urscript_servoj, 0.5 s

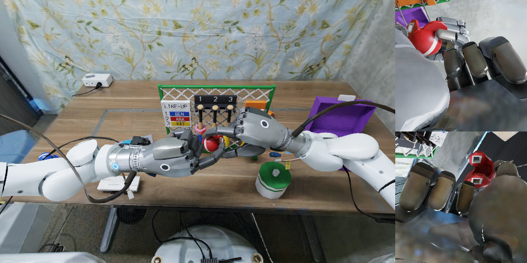R joints -58 -42 -11 -102 -76 59 -43, 354 -8 236, 23 83 -51, -28 -45 -85, 42, tips -56 -135 236, -56 -191 238, -22 -139 139, -2 -145 134, 13 -153 126. L joints -5 76 112 -120 115 41 46, 353 5 244, 78 -61 -13, -46 -70 55, 65, tips -60 134 219, -62 213 220, -21 151 135, -3 156 125, 14 163 110. Camera 24 20 630, 69 2 -73, 1 -100 -2
servoj([-1.0089, -0.7329, -0.1989, -1.7857, -1.3308, 1.0242, -0.7589]) # right
rq_move(141) # right
set_thumb([-0.056, -0.135, 0.236]) # right
set_index([-0.056, -0.191, 0.238]) # right
set_middle([-0.022, -0.139, 0.139]) # right
set_ring([-0.002, -0.145, 0.134]) # right
set_little([0.013, -0.153, 0.126]) # right
servoj([-0.0819, 1.3262, 1.9595, -2.0982, 2.0064, 0.7219, 0.8089]) # left
rq_move(82) # left
set_thumb([-0.060, 0.134, 0.219]) # left
set_index([-0.062, 0.213, 0.220]) # left
set_middle([-0.021, 0.151, 0.135]) # left
set_ring([-0.003, 0.156, 0.125]) # left
set_little([0.014, 0.163, 0.110]) # left

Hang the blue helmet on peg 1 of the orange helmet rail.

servoj([-1.1639, -0.7689, -0.0866, -1.9242, -1.3788, 0.9132, -0.7446]) # right
rq_move(255) # right
set_thumb([-0.057, -0.134, 0.236]) # right
servoj([0.1835, 1.3645, 2.0666, -2.0254, 2.0673, 1.1436, 0.6764]) # left
rq_move(76) # left
set_thumb([-0.059, 0.134, 0.219]) # left
set_index([-0.061, 0.213, 0.220]) # left
